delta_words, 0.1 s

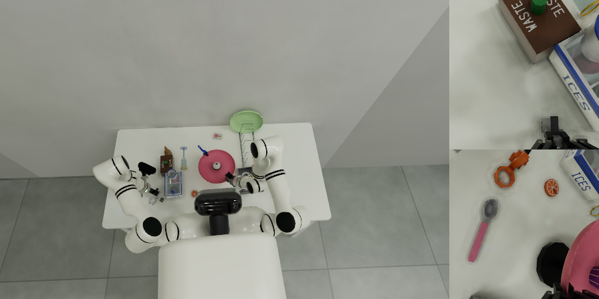R 2 1323 513, -36 84 40, -57 -54 62, 6. L -391 1395 469, 7 98 16, 91 0 -42, 11. Camera 1438, -1 89 46, 100 1 0

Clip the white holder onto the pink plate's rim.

R right 0 tipaway 0 close 6 L right 1 near 1 tipaway 0 close 11
